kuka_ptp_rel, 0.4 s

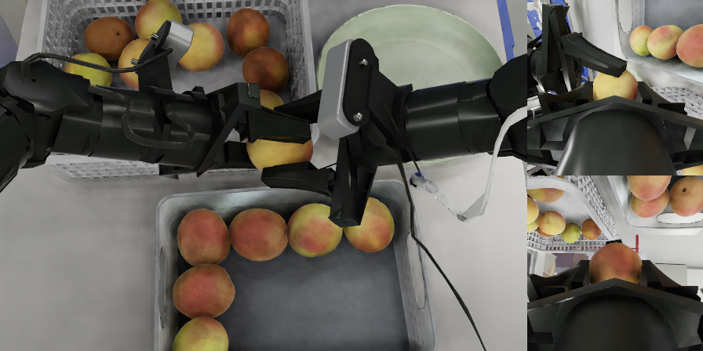R joints 18 100 -69 70 52 -104, 336 -4 155, 16 84 -52, -99 15 -6, 50. L joints -20 100 -68 -72 52 22, 338 3 155, 16 -86 -49, 6 51 -86, 50. Camera 3 1 726, 47 2 -88, 1 -100 -2

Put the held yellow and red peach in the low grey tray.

R: PTP_REL {A1 -0.43, A2 -0.78, A3 0.53, A4 -0.38, A5 0.41, A6 0.26}
R: GRIP(45.7)
L: PTP_REL {A1 1.43, A2 -1.11, A3 0.44, A4 0.97, A5 1.56, A6 -0.58}
L: GRIP(75.2)
